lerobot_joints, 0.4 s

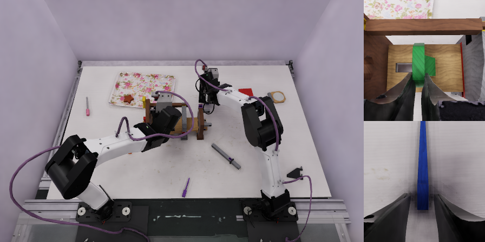R joints 26 129 94 -16 18 22, 512 -105 27, 68 -3 -73, -4 -100 0, 31. L joints -47 88 53 -5 -39 -29, 336 90 121, 86 1 -50, 2 -100 1, 14. Camera -189 24 952, 53 -1 -85, 0 -100 0
{"right_j1.pos": 25.9, "right_j2.pos": 129.4, "right_j3.pos": 94.4, "right_j4.pos": -16.2, "right_j5.pos": 18.0, "right_j6.pos": 21.8, "right_grip.pos": 36, "left_j1.pos": -46.5, "left_j2.pos": 88.2, "left_j3.pos": 52.6, "left_j4.pos": -5.4, "left_j5.pos": -39.3, "left_j6.pos": -29.0, "left_grip.pos": 16}

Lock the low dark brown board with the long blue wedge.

{"right_j1.pos": 25.9, "right_j2.pos": 129.5, "right_j3.pos": 94.4, "right_j4.pos": -16.2, "right_j5.pos": 17.7, "right_j6.pos": 21.7, "right_grip.pos": 31, "left_j1.pos": -46.5, "left_j2.pos": 88.2, "left_j3.pos": 52.6, "left_j4.pos": -5.4, "left_j5.pos": -39.3, "left_j6.pos": -29.0, "left_grip.pos": 0}
